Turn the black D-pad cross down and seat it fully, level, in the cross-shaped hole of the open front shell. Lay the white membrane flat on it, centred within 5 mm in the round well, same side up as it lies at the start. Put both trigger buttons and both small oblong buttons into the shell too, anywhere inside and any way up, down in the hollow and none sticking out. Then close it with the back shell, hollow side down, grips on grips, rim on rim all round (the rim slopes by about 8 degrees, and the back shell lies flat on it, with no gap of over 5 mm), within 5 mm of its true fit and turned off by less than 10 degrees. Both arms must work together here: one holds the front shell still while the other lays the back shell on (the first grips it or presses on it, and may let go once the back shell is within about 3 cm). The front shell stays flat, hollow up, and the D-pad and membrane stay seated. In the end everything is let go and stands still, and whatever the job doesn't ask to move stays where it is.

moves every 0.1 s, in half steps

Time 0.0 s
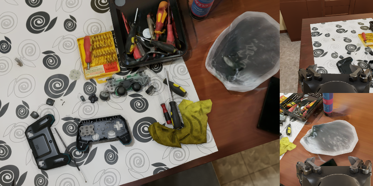C579 R601713304461582541574501568090e657621190 L416712241492558581599498511089e467669106

R497498503500498500500e503496507
R486496515502490500500e506488526
R469494530504480501500e514478556
R448494541505468503500e517470588
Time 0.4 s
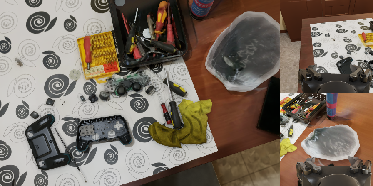C579 R596711308456581540567500574090e658619197 L416712241492558581599498511089e467669106

R418496545505458507500e515470614
R390502543504452511500e510478638
R355508533504444517500e500494656
R327516514503440525500e487518665
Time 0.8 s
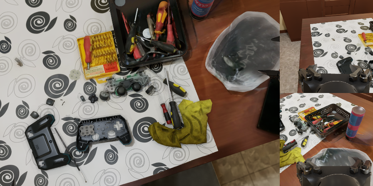C579 R573710317436573525537500593090e659617223 L416712241492558581599498511089e467669106

R306524489499438533500e473544666
R295524464497440540500e460572657
R294524441494444546500e448598638
R304518425493448550500e439618615
